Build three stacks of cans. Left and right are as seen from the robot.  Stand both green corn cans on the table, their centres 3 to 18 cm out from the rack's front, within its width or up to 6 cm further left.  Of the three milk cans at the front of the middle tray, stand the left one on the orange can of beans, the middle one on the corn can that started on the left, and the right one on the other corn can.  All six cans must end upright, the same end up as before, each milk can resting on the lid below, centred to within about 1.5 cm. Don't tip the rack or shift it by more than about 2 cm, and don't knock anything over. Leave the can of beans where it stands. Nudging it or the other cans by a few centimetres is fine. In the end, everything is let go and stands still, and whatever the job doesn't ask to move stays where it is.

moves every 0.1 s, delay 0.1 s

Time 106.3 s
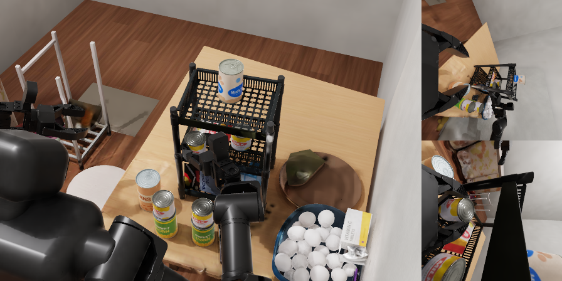C547 R481771506451519585587501550065e504765367 L404757508589535528530500405076e278721445

R500473489502502500490
R500475477502505500490
R495476465501507500490
R490474459500507500490
R480471460500507499490
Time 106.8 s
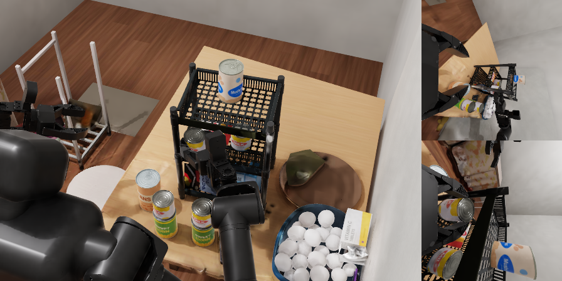C547 R480759496458518589591501542065e506762358 L404757508589535528530500405076e278721445

R474471464501507499490
R465471473501507499490
R461472482501508500490
R455469491502507500490
R454468498502506500490
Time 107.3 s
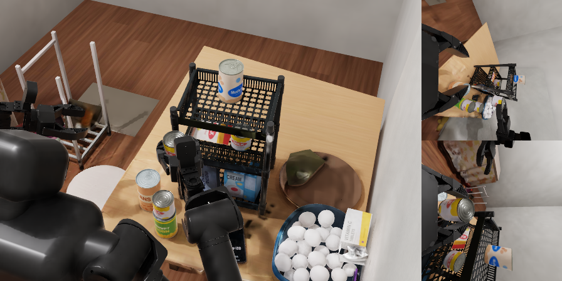C547 R467747483473519594596501527065e503763351 L404757508589535528530500405076e278721445

R453467504502506499490
R454466508502506499490
R458468509503505500490
R464473509502504500490
R479486506
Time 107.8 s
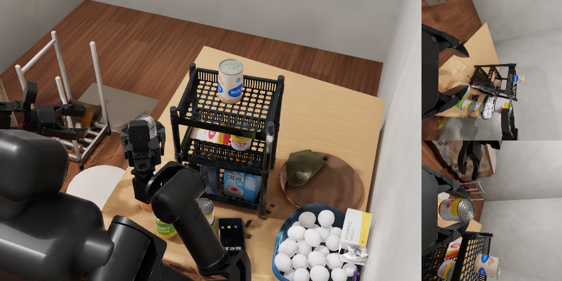C547 R447734485486518597599500514065e499769378 L404757508589535528530500405076e278721445

R491492503
hold
hold
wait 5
R502502502500501500490e499501498
R505509507499504502490e497504496
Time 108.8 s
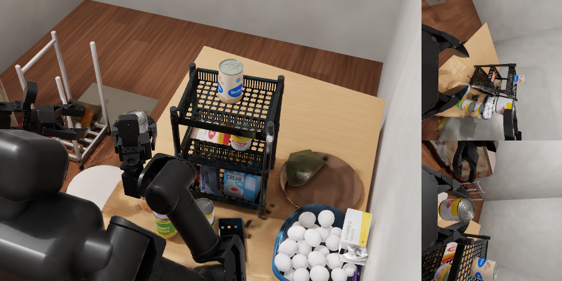C547 R443731486487518598599500513065e496769386 L404757508589535528530500405076e278721445

R509519514498507504490e494507493
R512532519497510505490e491510490
R513542521496512505490e488512489
R512551518495513504490e486513488
R510556514495514502490e485514486
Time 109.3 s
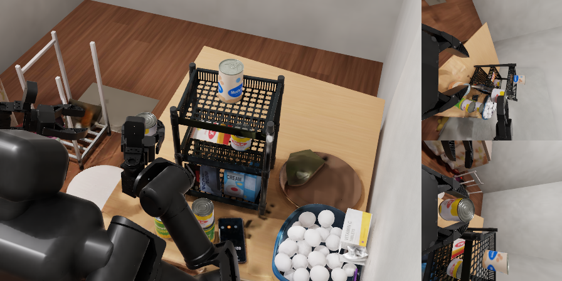C547 R450743495503520598600506496065e493773382 L404757508589535528530500405076e278721445

R506559508496514501490e484514484
R500559501498512499490e483513482
R494556495499509497490e484512481
R488550490499507496490e484510482
R485540487500505496490e486509484
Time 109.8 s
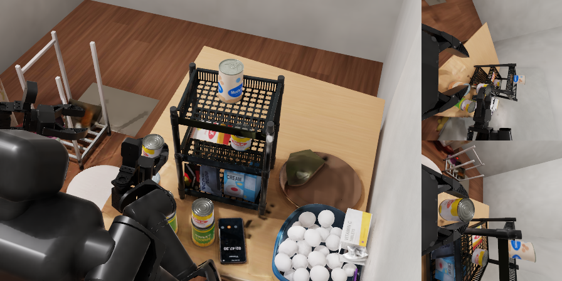C547 R452769497525521594596504473065e485779375 L404757508589535528530500405076e278721445

R483531486501503497490e488507486
R486523488501502497490e491505488
R490514492e495503493
R495506496e498501496
R499501498
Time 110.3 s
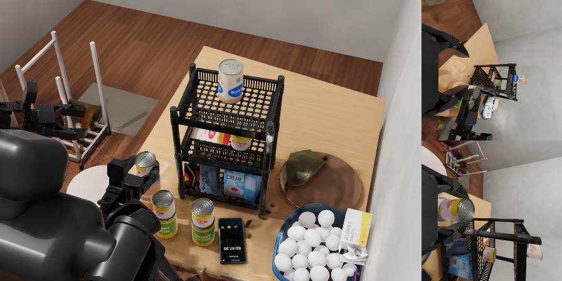C547 R446780492531518593595500469065e480782370 L404757508589535528530500405076e278721445

hold
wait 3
R500503500
R500505501501500500490
R500508502
R500508501
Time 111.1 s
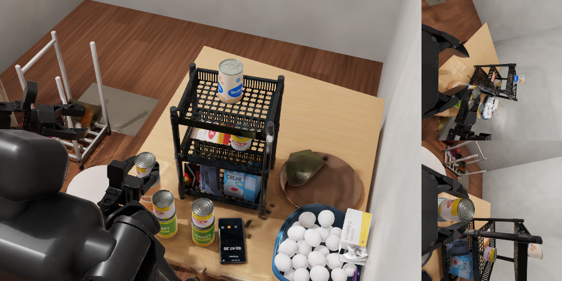C547 R446781492531517594595500469065e480782369 L404757508589535528530500405076e278721445

R500504500
R500504500
R500504501
R500505501
R500505501
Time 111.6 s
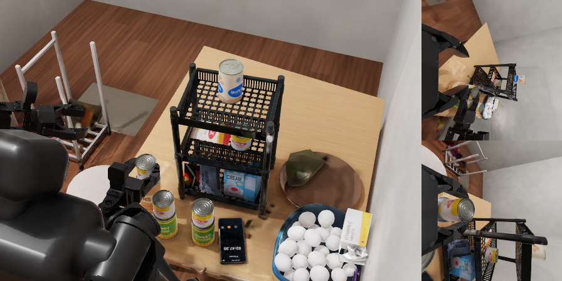C547 R446784493531517593595500468065e480782369 L404757508589535528530500405076e278721445

R500505501
R499505501
R499503501
R499503500
R500503500
